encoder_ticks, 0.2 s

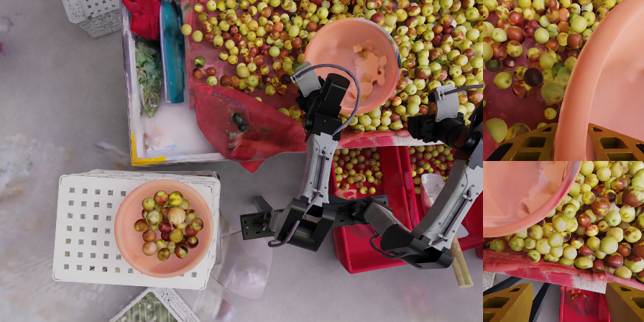R joints -37 78 84 -76 -19 -39, 261 -262 370, 46 6 -88, 10 -99 -2, 50. L joints -25 95 66 -25 -12 -48, 402 -11 252, 62 -5 -79, 35 -88 32, 15. Camera 204 241 1312, 1 -3 -100, -13 -99 2
1627,2936,3008,1187,1836,1610,50,1759,3125,2803,1758,1910,1502,15

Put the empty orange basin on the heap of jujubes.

1627,2936,3008,1187,1836,1610,50,1756,3143,2783,1761,1910,1498,0
